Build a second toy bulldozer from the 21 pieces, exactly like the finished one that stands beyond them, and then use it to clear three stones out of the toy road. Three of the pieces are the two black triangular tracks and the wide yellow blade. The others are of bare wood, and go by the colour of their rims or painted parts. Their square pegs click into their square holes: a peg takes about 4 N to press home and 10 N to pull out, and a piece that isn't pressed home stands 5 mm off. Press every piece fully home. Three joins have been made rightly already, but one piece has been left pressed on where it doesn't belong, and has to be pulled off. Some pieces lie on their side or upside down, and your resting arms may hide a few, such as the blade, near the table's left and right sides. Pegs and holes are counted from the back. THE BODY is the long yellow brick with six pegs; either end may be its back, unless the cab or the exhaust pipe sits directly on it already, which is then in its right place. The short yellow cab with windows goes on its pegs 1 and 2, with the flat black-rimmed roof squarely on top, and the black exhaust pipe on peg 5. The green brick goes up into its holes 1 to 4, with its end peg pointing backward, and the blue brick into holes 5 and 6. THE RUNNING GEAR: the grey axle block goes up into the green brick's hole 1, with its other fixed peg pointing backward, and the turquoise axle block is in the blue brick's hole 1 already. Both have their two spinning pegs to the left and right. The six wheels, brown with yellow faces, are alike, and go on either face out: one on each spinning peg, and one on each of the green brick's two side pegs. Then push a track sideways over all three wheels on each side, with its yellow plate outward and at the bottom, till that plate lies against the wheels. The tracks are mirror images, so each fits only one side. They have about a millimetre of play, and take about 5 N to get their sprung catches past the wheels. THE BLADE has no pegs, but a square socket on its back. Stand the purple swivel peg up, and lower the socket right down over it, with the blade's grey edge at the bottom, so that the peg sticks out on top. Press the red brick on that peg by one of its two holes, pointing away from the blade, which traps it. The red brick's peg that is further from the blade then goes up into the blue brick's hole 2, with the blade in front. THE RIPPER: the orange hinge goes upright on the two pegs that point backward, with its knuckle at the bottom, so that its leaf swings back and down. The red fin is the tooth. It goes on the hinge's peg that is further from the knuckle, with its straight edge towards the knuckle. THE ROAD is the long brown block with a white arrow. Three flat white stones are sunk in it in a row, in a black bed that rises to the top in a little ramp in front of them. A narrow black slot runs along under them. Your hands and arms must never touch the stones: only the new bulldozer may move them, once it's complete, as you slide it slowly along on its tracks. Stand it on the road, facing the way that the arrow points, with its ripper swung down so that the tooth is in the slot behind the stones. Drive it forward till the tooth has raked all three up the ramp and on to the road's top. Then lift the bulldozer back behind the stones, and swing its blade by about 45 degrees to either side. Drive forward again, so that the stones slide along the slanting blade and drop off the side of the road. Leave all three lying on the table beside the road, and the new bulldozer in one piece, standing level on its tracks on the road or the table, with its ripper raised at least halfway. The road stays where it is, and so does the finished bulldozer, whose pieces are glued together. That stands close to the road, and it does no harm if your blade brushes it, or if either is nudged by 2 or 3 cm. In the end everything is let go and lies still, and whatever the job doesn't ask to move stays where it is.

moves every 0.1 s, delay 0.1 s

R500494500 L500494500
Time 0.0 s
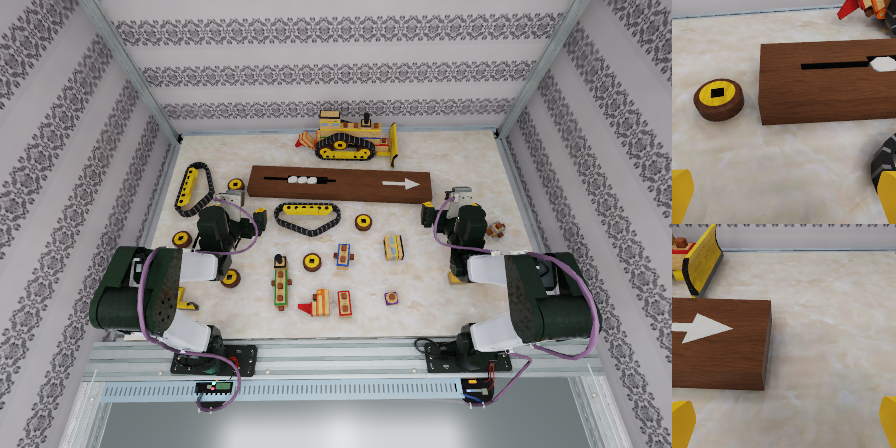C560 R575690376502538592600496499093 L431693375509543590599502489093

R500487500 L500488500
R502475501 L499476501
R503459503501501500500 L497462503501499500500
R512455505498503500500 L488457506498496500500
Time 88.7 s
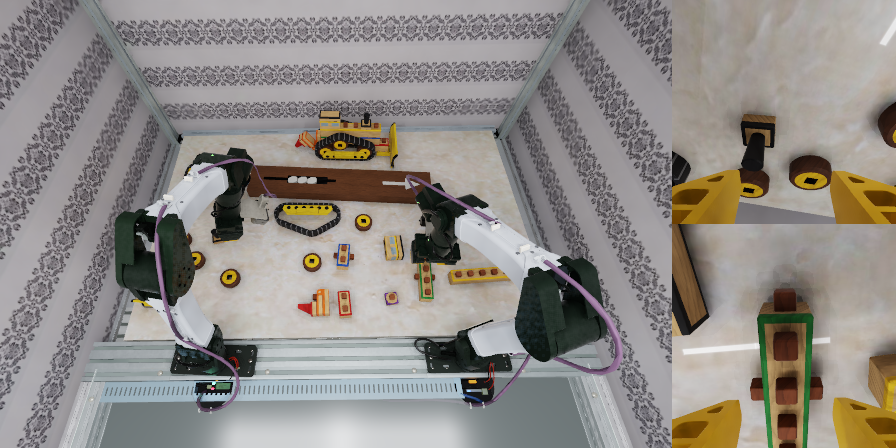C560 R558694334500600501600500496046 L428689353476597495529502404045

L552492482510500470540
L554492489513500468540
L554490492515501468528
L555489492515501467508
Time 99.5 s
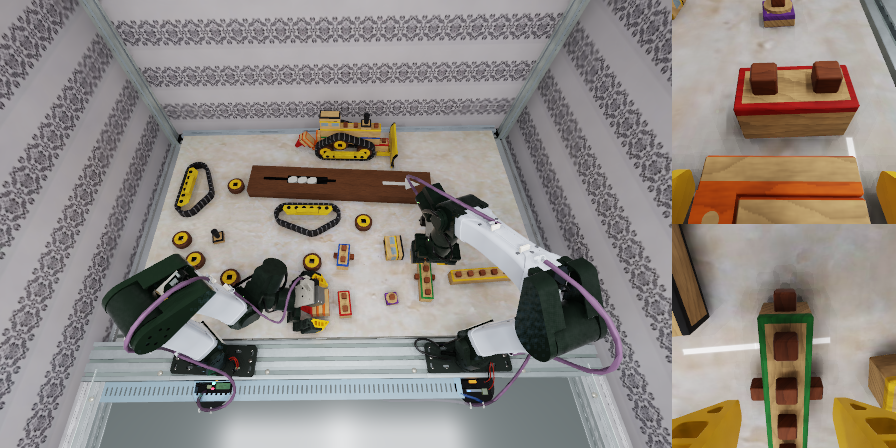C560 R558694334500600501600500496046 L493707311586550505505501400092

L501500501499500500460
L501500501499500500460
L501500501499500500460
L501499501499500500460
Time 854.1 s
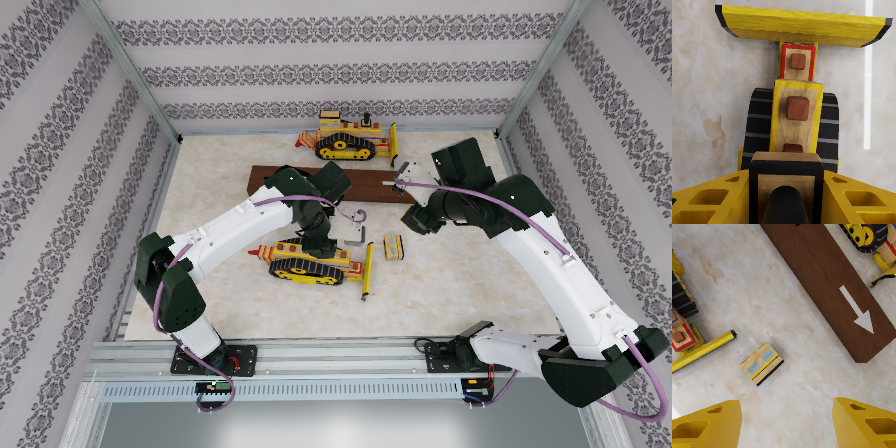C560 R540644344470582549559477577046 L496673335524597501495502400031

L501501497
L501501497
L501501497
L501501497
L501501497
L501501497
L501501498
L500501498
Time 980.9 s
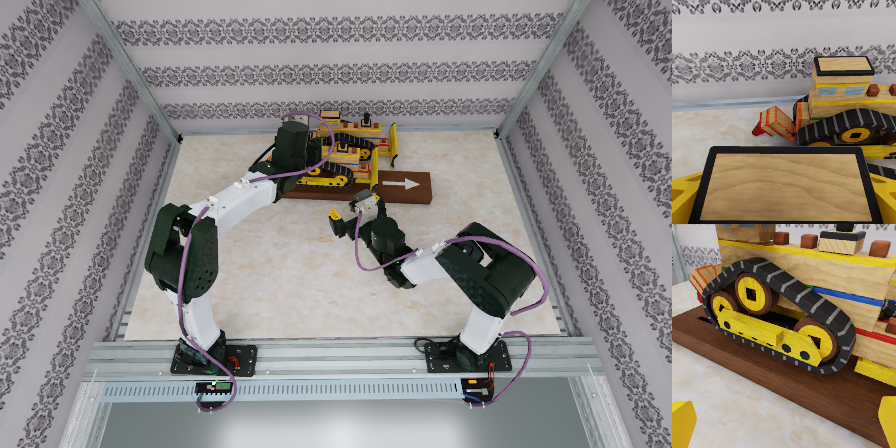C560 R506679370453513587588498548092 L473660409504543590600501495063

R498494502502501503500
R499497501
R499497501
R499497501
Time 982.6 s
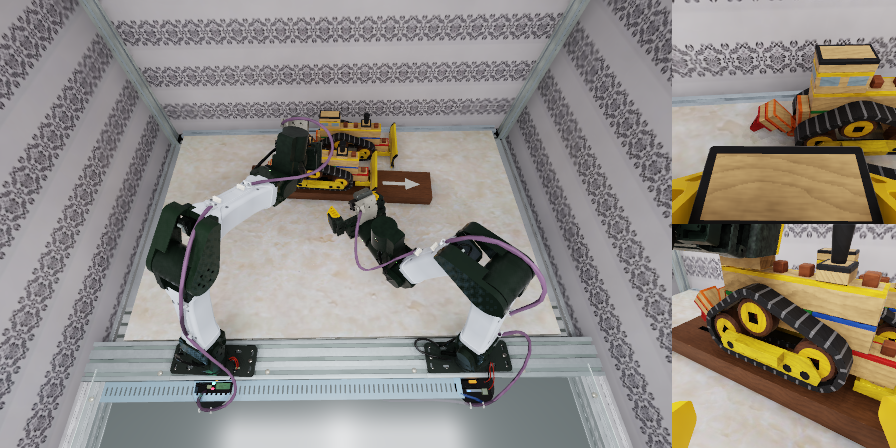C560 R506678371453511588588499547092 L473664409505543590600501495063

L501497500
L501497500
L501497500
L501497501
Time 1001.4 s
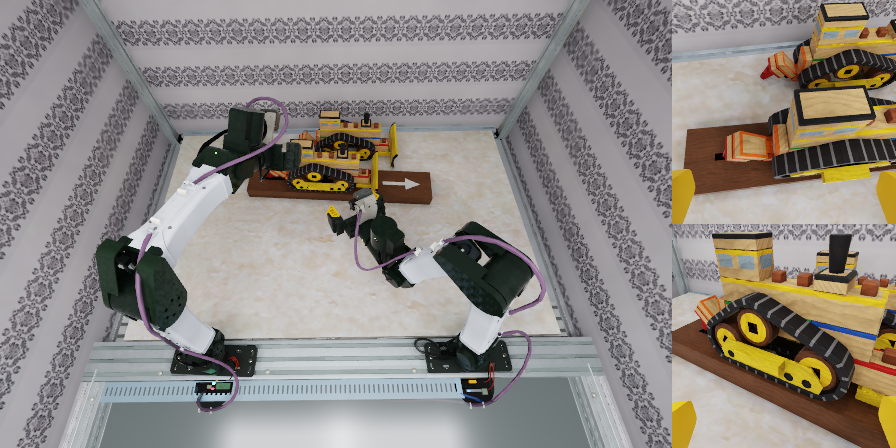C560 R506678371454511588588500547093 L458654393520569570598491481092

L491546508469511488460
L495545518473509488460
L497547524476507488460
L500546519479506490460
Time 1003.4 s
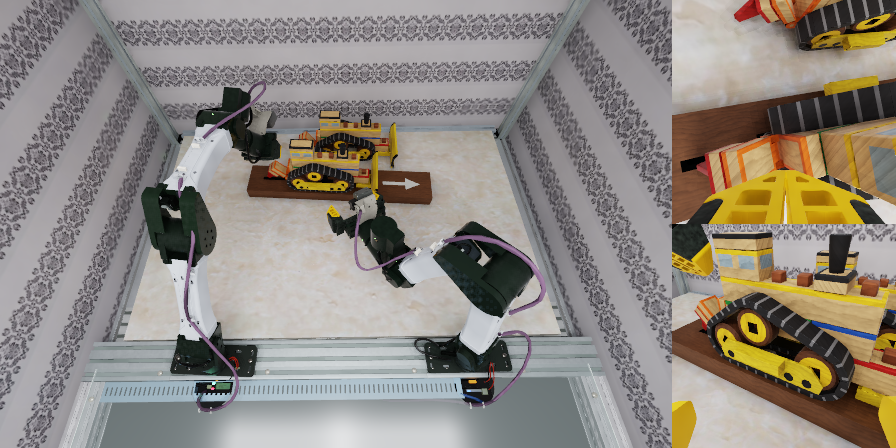C560 R506678371454511588588500547093 L455673407541582540591467476000

L496530504495499497500
L496530503495499497500
L496531503494499497500
L496531502494499497500
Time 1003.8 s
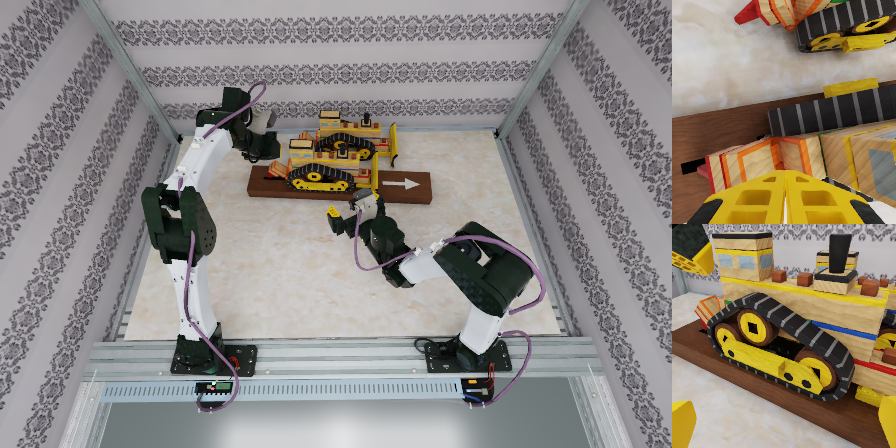C560 R506678371454511588588500547093 L455673408541582540591467476000

L496530502494499497500
L496530502494499497500
L496530502494499497500
L496530502494499497500
L496530502494499497500
L496529502494499498500
L497523501495499498500
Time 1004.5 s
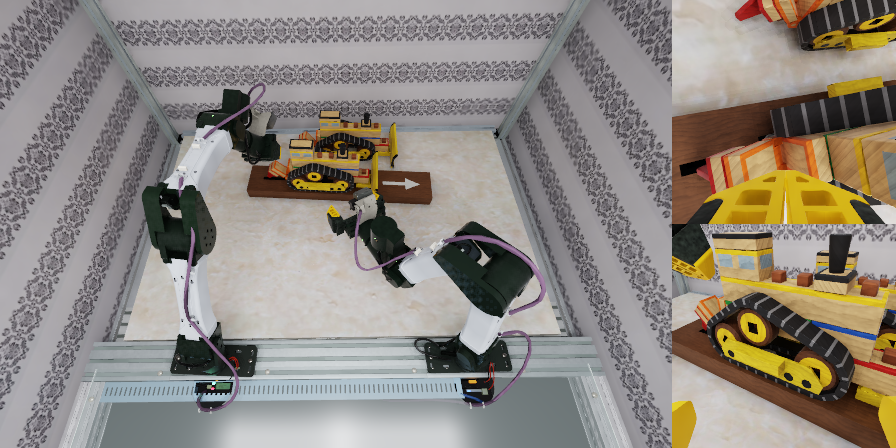C560 R506678371454511588588500547093 L454678408542583538591465477000

L500512500
L501502501
L501500501
L501500501
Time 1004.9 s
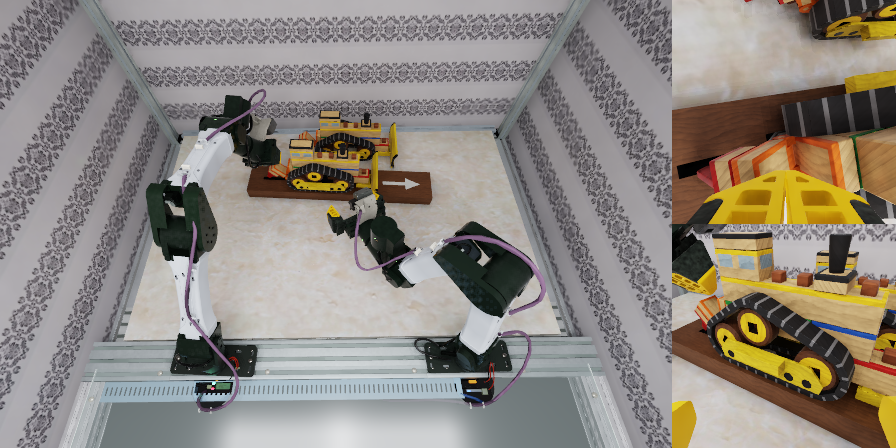C560 R506678371454511588588500547093 L454681408542583536591464478000

hold
L505505498500500500500
L509510497501499501500
L503517494498500501500
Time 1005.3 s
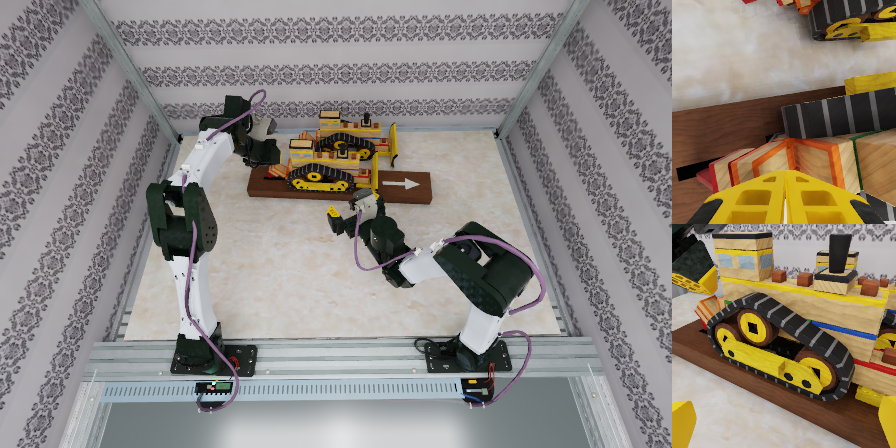C560 R506678371454511588588500547093 L454682408542583536590464478000

L495517493496500500500
L492510497
L492511500498499500500
L490514499
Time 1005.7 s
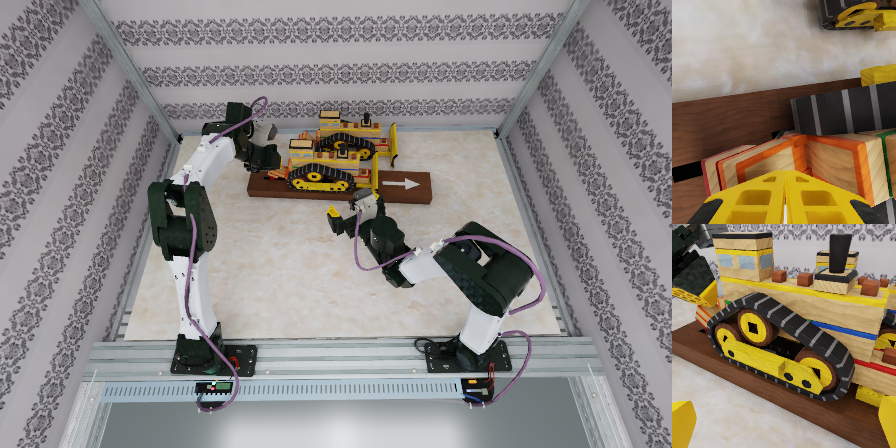C560 R506678371454511588588500547093 L453685407542583535590463479000

L489518498497500501500
L489520498497500501500
L490519498
L491519497
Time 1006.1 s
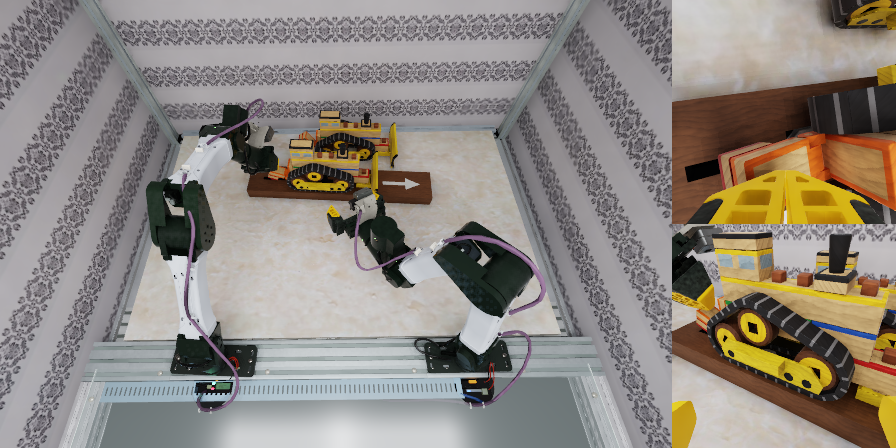C560 R506678371454511588588500547093 L451688407543583535590463480000

L492518498
L493516498
L494517498
L494518498
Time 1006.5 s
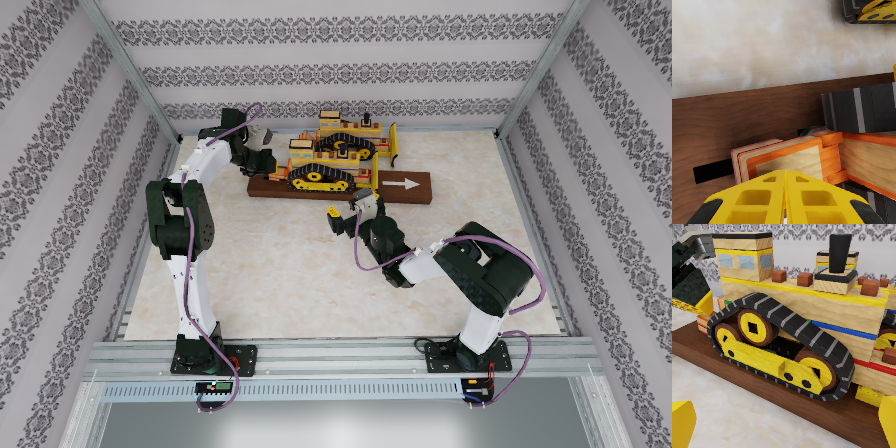C560 R506678371454511588588500547093 L449690407543583535590462479000

L494518498
L494516498
L495513497
L495514497498500502500
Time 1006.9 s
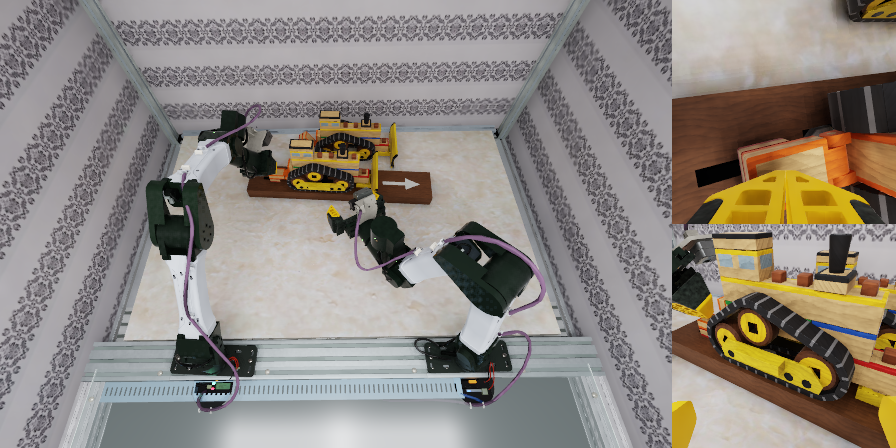C560 R506678371454511588588500547093 L449692407543583535590462479000

L495514497498500503500
L495513497498500503500
L495513497497500503500
L495513497497500503500
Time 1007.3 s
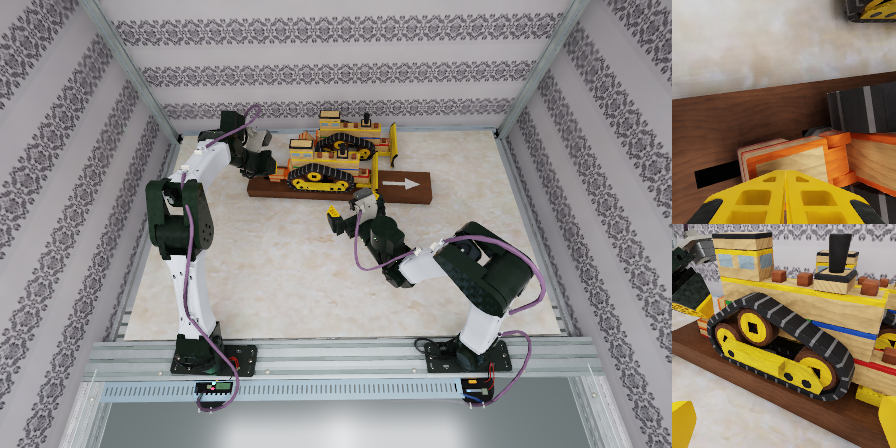C560 R506678371454511588588500547093 L449692407544582535590461478000

L495513497497500503500
L495513497497499503500
L495513497497499503500
L495513497497499503500
L495513497497499503500
L495513497497499503500
L495513497497499503500
L495512497497499503500
L496512497498500503500
L496512497498500503500
L498506498499500501500
L500499500500500500500
L500491499
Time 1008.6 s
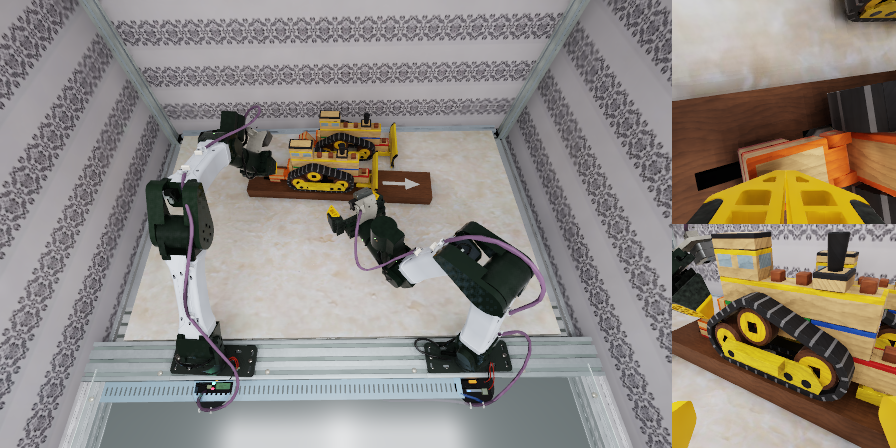C560 R506678371454511588588500547093 L449692408544582535590461478000

L500484499
L500470498
L500456496499501501500
L504446480499507502500
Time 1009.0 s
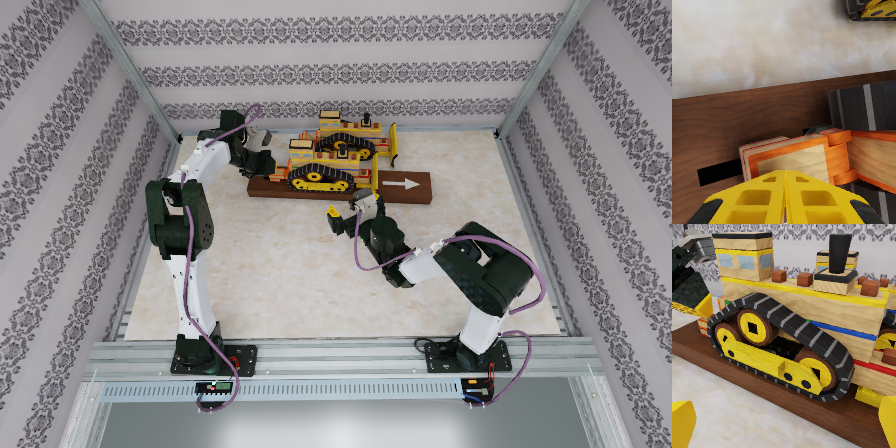C560 R506678371454511588588500547093 L449689407543583534590462479000

L508441463500513504500
L510449448498516505500
L512444443500517505500
L513441447503516504500
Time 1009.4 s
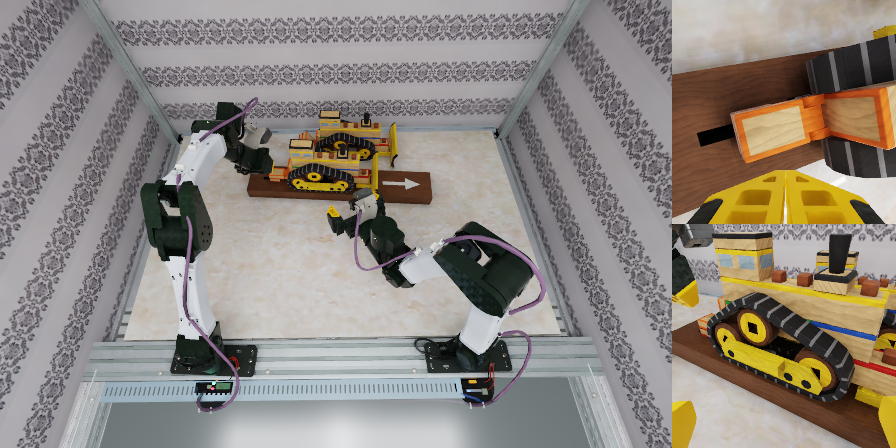C560 R506678371454511588588500547093 L448682399542587526589466471000

L518447451507515508500
L523456455510514511500
L525463465514510514500
L523464476518505515500
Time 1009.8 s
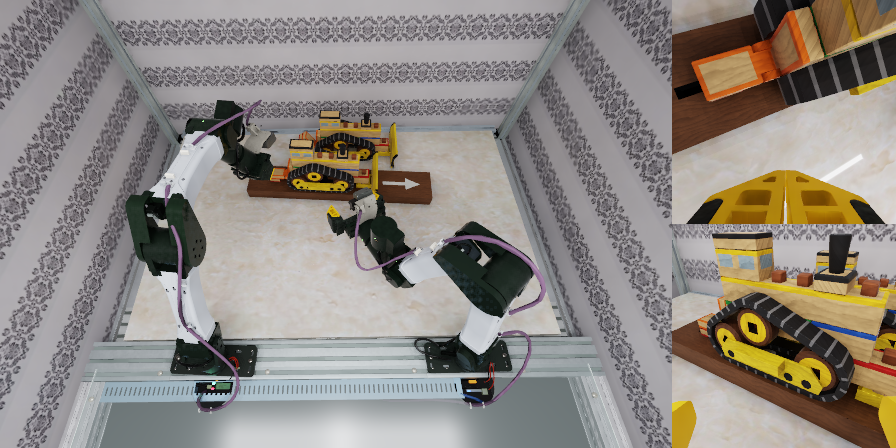C560 R506678371454511588588500547093 L453675387536590523587476458000

L519461489524501514540
L517458497528498512540
L515453500530495510540
L516450501532494508540
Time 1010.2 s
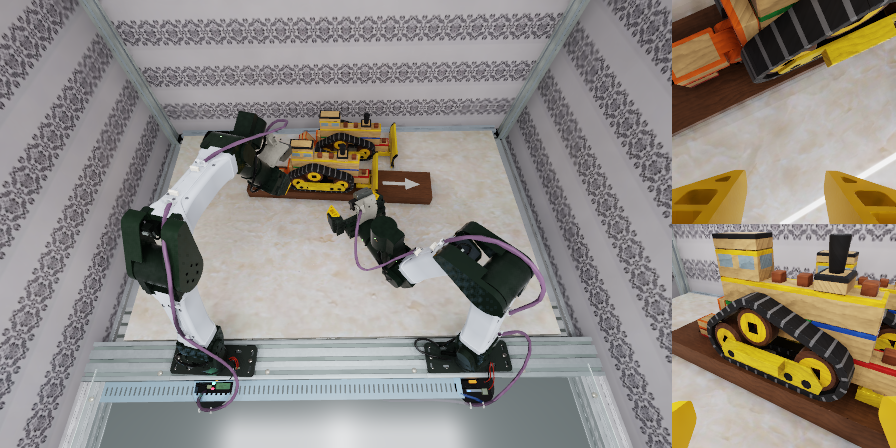C560 R506678371454511588588500547093 L459674381522591535588498452047

L515447500533492506540
L515445499534491503526
L513442498535490500510
L511440497535489498500
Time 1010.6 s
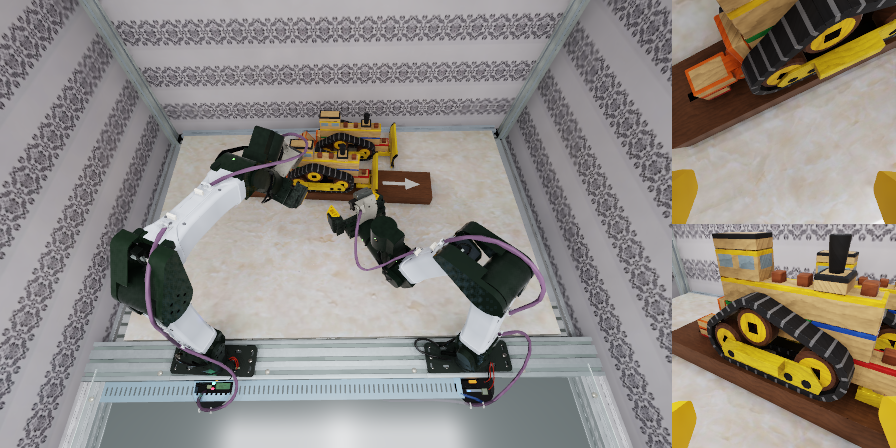C560 R506678371454511588588500547093 L463670377511583554588518455092

L511440501535487494500
L511442505534486490500
L513450516531484484500
L514456525527483479500
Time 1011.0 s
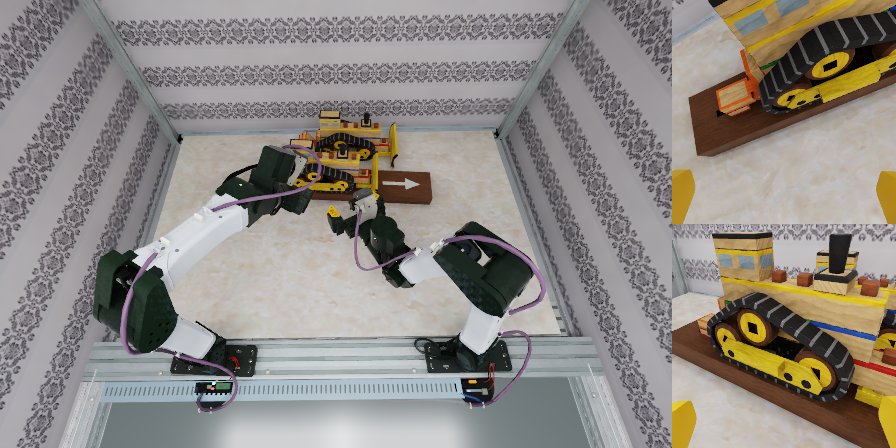C560 R506678371454511588588500547093 L466665376505571570590527466092

L515460532525483475500
L517466534523484474500
L518477533520486475500
L516480530518489477500
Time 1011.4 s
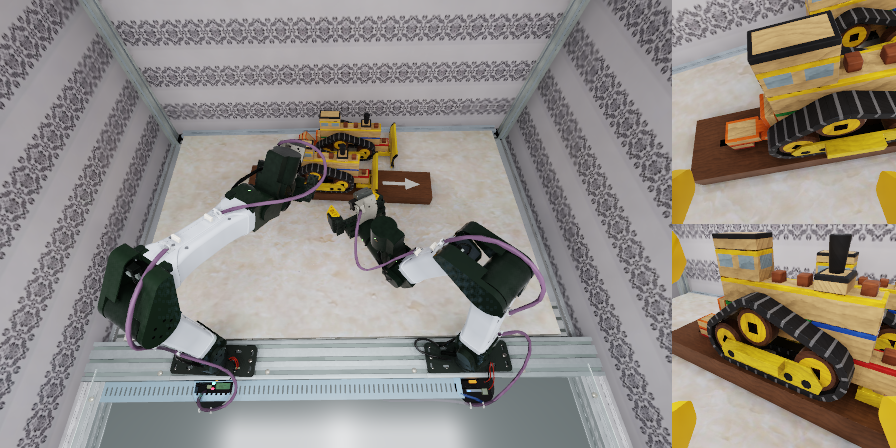C560 R506678371454511588588500547093 L468663384503558582597518484092

L515476526517491479500
L512473522515494483500
L509471519513495487500
L508471517511497489500
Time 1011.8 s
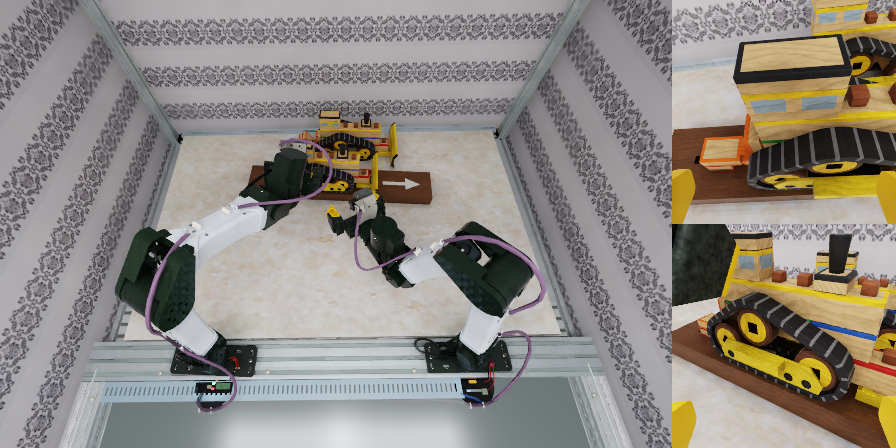C560 R506678371454511588588500547093 L471667391503551586599508492092

L507471515510498491500
L507468516510498491500
L506465517511498491500
L506464518511498491500
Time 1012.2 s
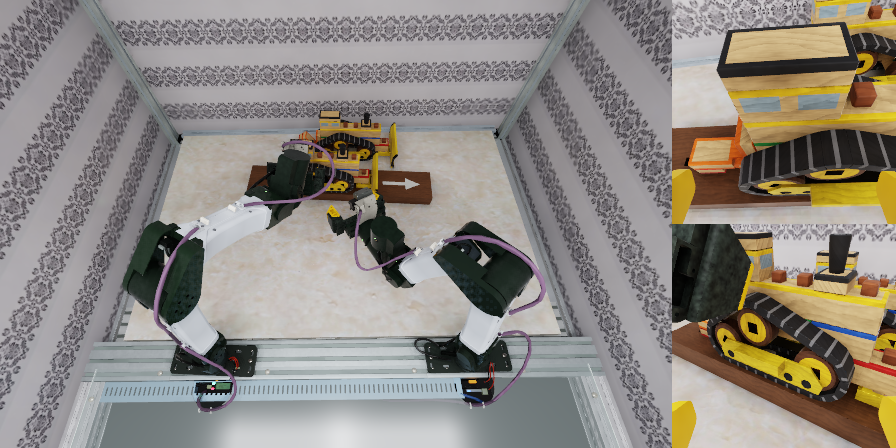C560 R506678371454511588588500547093 L471670393502552586599508493092

L506463517511499491500
L507462514510499491500
L507461511510499491500
L508461510510500491500
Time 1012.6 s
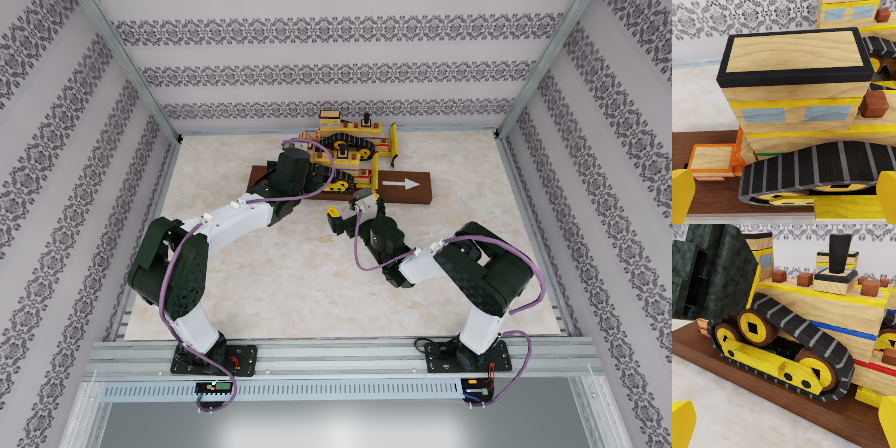C560 R506678371454511588588500547093 L471670395501551586600507494092

L508462509510500491500
L508463509510500491500
L508463509510500492500
L507463508510500492500
L507464508509500492500
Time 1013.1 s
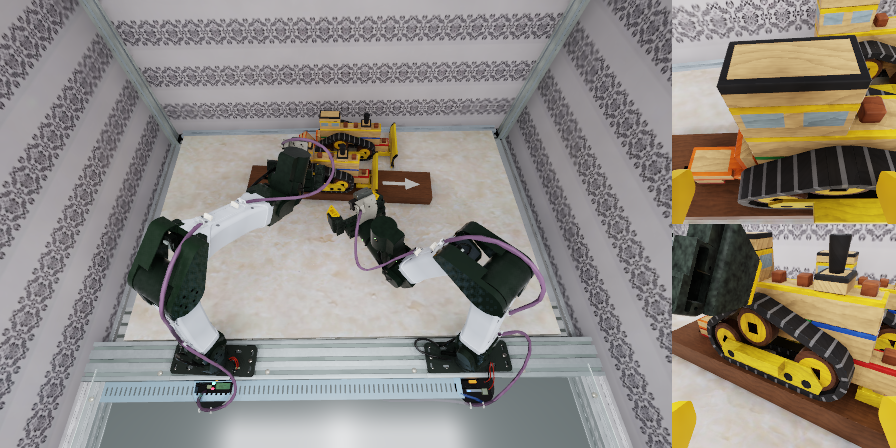C560 R506678371454511588588500547093 L471670395501551586600507494092

L507464508509500492500
L507464508509500492500
L507464508509500492500
L507464508509500492500
L507467507509500492500
L505474504507500494500
L503482501504500496500
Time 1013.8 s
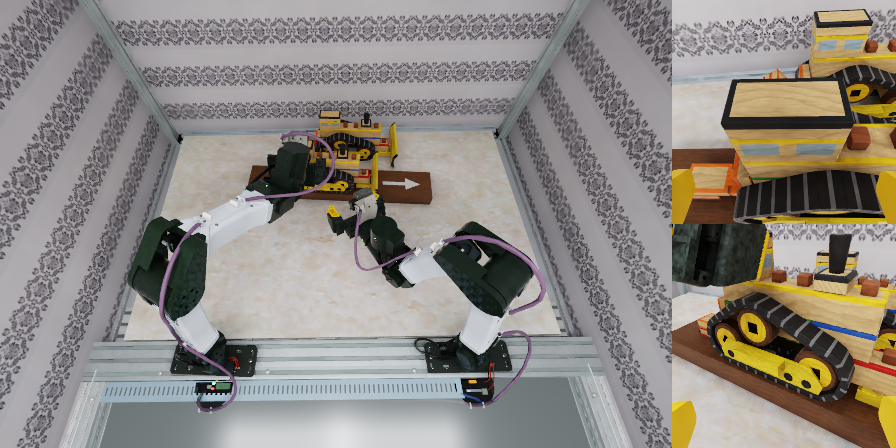C560 R506678371454511588588500547093 L472665397503546589600503495092

L502486499503500497500
L502486499503500497500
L501487499503501497500
L501488499503501498500
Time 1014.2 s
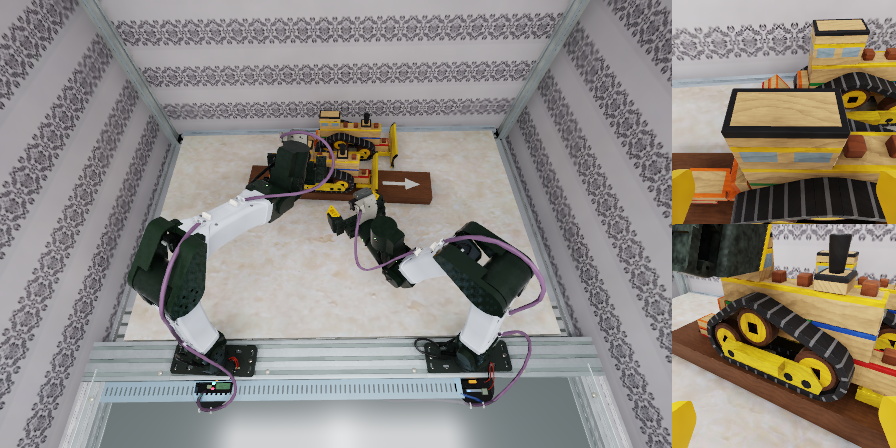C560 R506678371454511588588500547093 L472664397503545589600502495092

L502488499503501498500
L501488498502501498500
L501489498
L501489498
L501489498
L501489498
L501491506503502498500
L502493514503503498500
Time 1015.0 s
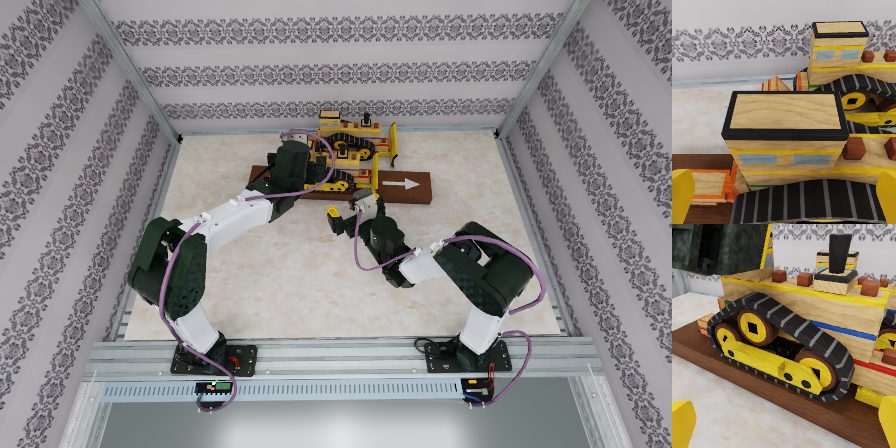C560 R506678371454511588588500547093 L473664398504545589600502495092

L502496519503502498500
L504502521503502499500
L505512518
L505516511498502503500
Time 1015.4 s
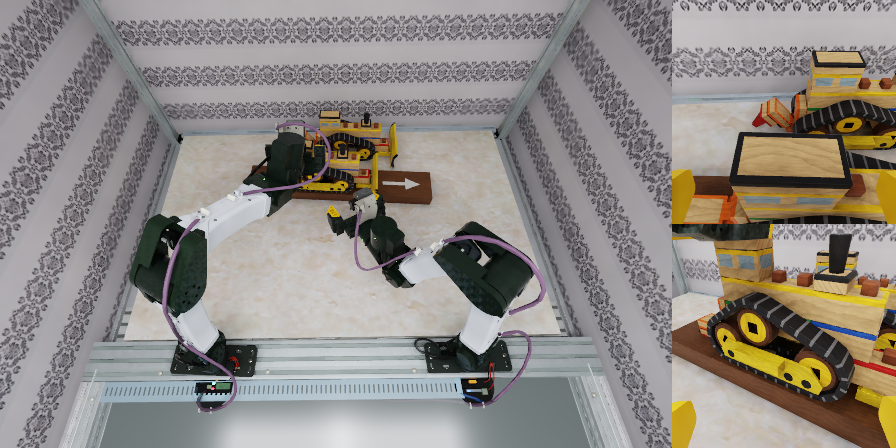C560 R506678371454511588588500547093 L472660403505541591600498495092

L504514510499502503500
L503509510499502503500
L503510511499502502500
L502513512499502503500
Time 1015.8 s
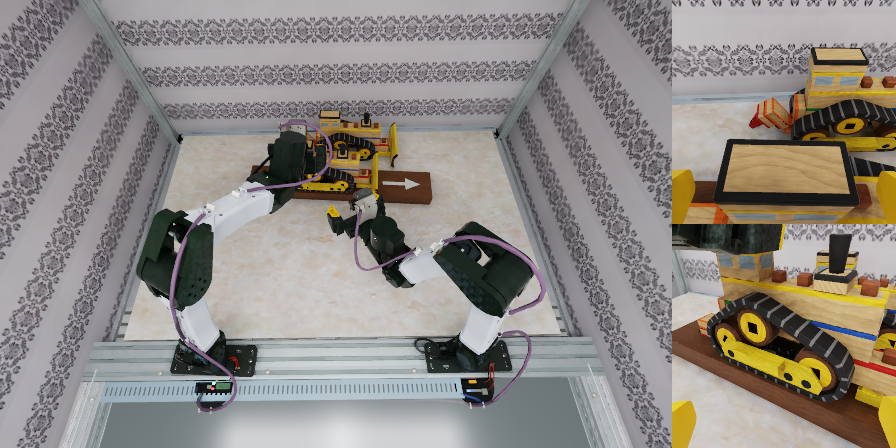C560 R506678371454511588588500547093 L473662405506541591600498495092

L502514510499502503500
L503513507499502503500
L503510505499501502500
L502509504
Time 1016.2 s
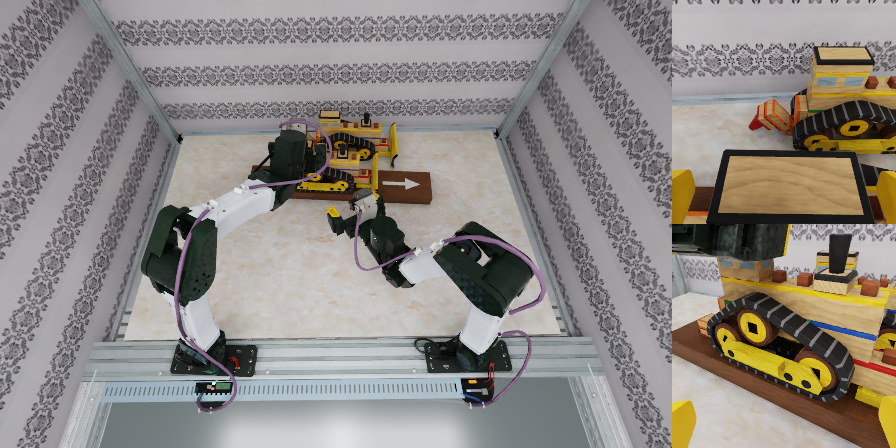C560 R506678371454511588588500547093 L472663407506542591600499494092

L501510503499500502500
L501511503
L501511503
L501511503
L502511503
L502512503
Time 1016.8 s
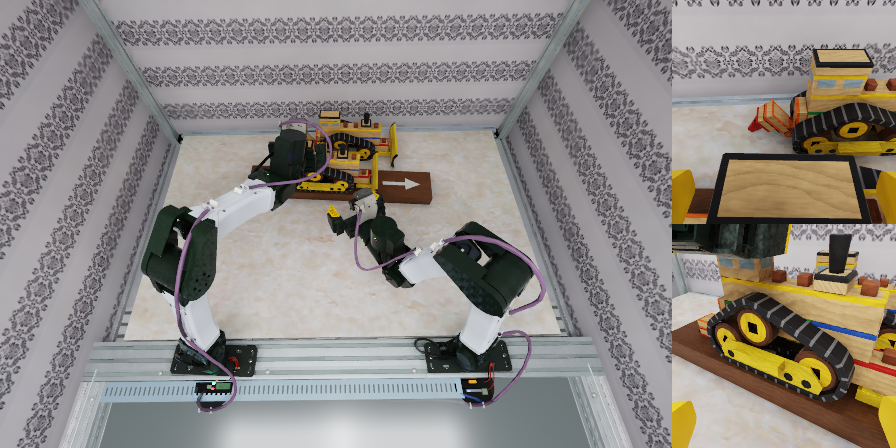C560 R506678371454511588588500547093 L473663407506541591600498494092

L501510502
L501507501
L501506501
L501506501
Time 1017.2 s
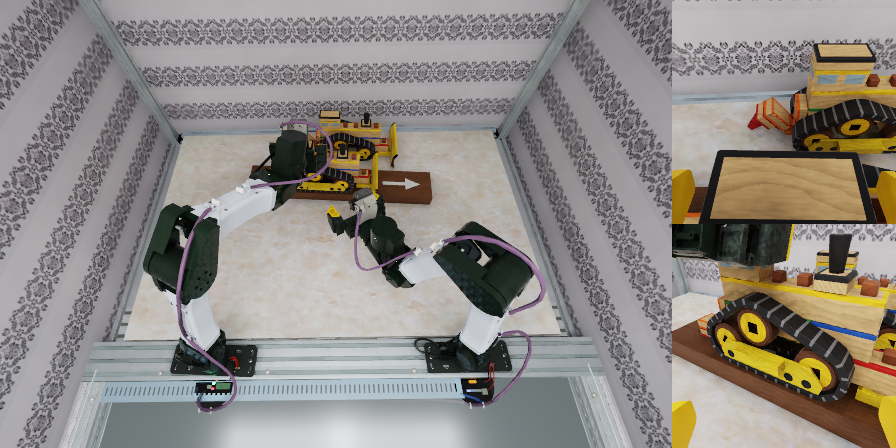C560 R506678371454511588588500547093 L473664408506542591600499494092

L501506501
L501506501
L501505501
L501505501
L501504501
L501503501
L501503500
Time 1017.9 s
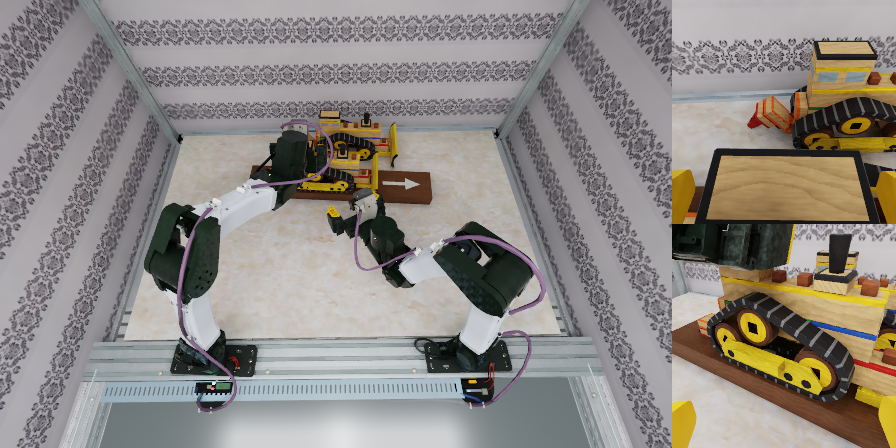C560 R506678371454511588588500547093 L473665408506542590600500494092

L501502500
L500502500
L501502500
L501502500
L501502500
L500502500
L501502500
L501502500
L500502500
L501502500
L501502500
L501502500
L500502500
L500502500
L501502500
L501502500
L500502500
hold
hold
L500502500
hold
hold
hold
L500502500
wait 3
L500501500500500500460
L500501500500500500460
L500501500500500500460
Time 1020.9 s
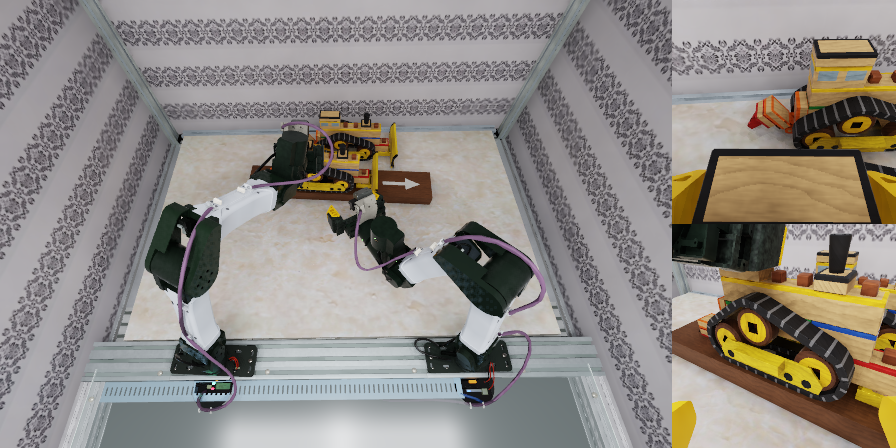C560 R506678371454511588588500547093 L473665408506542590600500494063

L500501500500500500460
L500501500500500500460
L500501500500500500460
hold
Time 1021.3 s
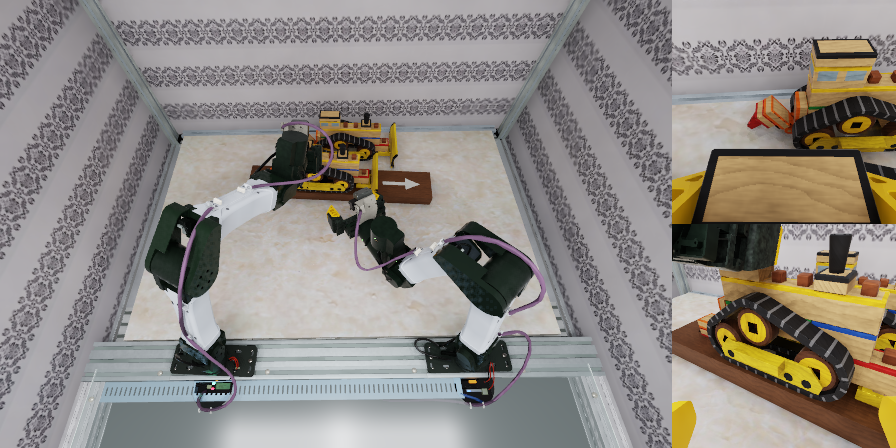C560 R506678371454511588588500547093 L473665408506542590600500494063

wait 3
R506497499498501499500
R512493497496502497500
R522488494494503495500
R531481490492504494500
R538484488490505492500
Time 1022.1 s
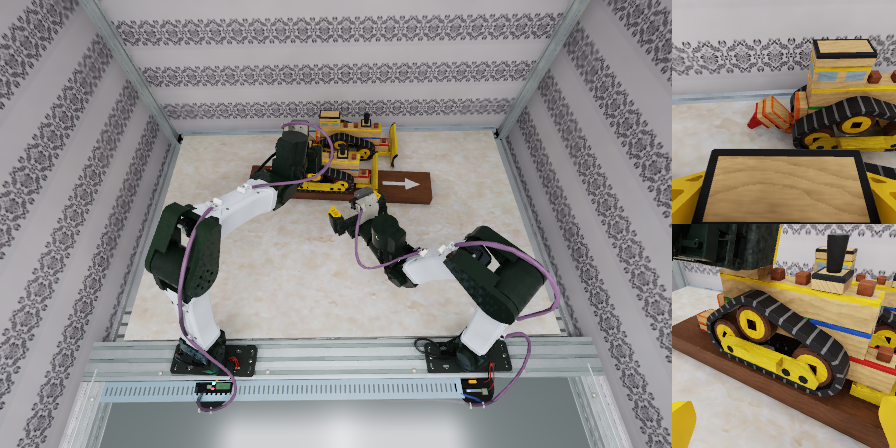C560 R509673369455514588589499546093 L473665408506542590600500494063

R541495487486505489500
R538507492482505487500
R535515496480505486500
R532515501478505486500
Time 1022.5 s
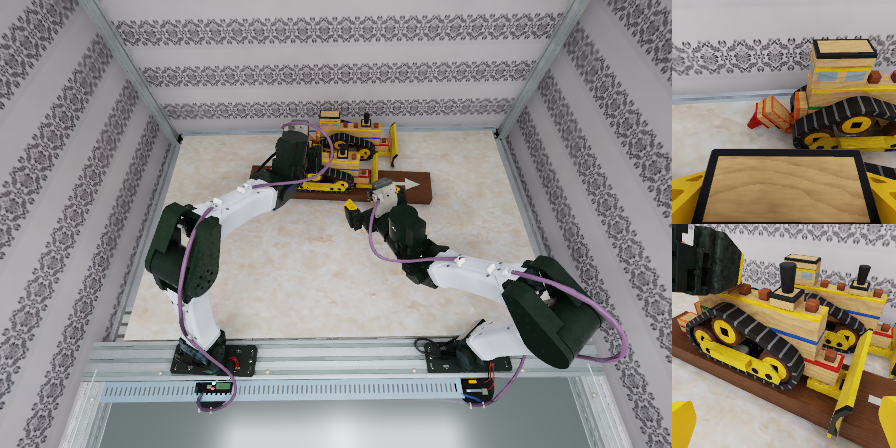C560 R521669368463527589592495540093 L473665408506542590600500494063

R528505504479505488500
R529495501481505490500
R531492497481505491500
R534492490480505491500
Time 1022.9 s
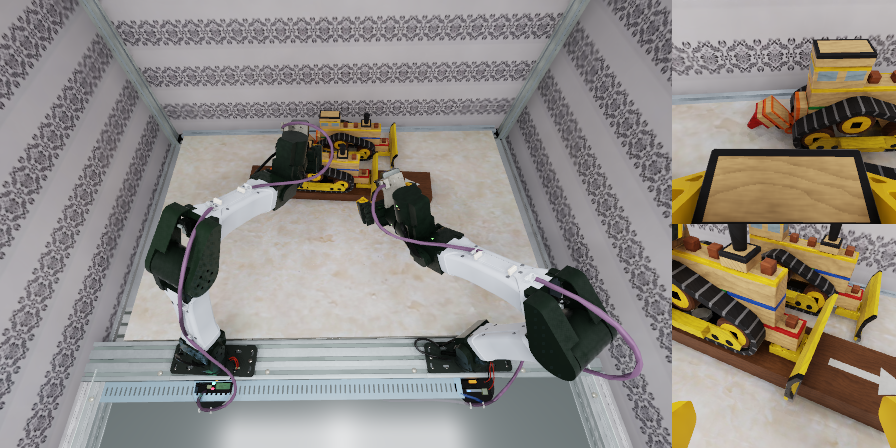C560 R529668371473546585593491535093 L473665408506542590600500494063

R536492485479505492500
R538490479478506492500
R539489474478506493500
R529493477483504495500
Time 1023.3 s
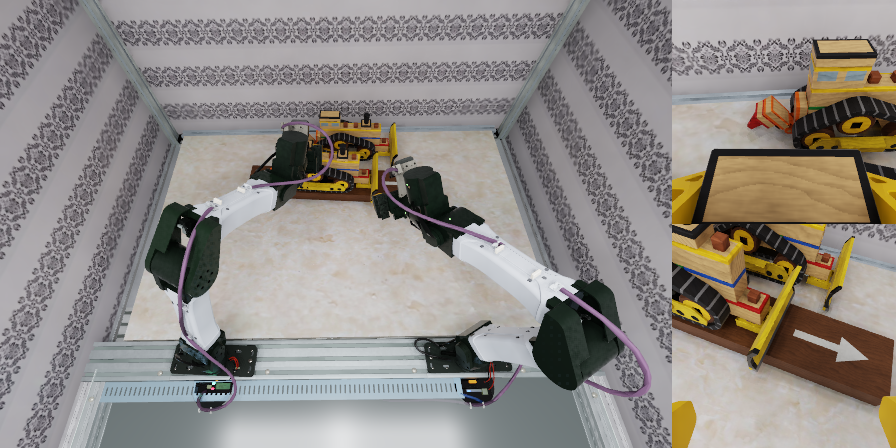C560 R538664370482560578594488531093 L473665408506542590600500494063

R527495477483504496500
R525497479483504497500
R525493482484505497500
R518494486488504499500
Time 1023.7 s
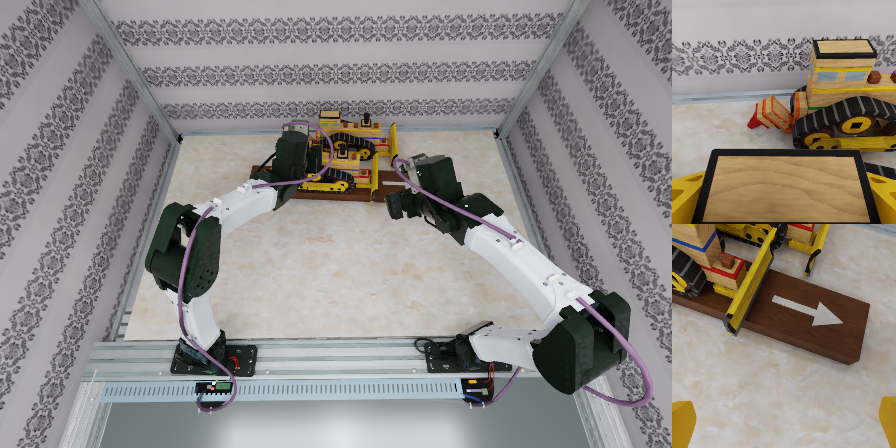C560 R546662366489571569595488528093 L473665408506542590600500494063

R515501491488503498500
R513506495487503498500
R513505499487504498500
R511504500488503499500
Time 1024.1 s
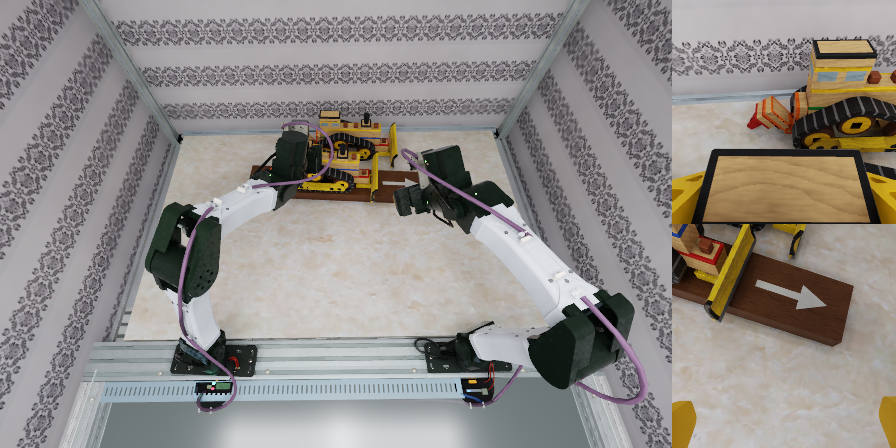C560 R551660366494578562596487525093 L473665408506542591600500494063

R508503497491502500500
R508503496491502500500
R509503497491502499500
R510502500491503499500
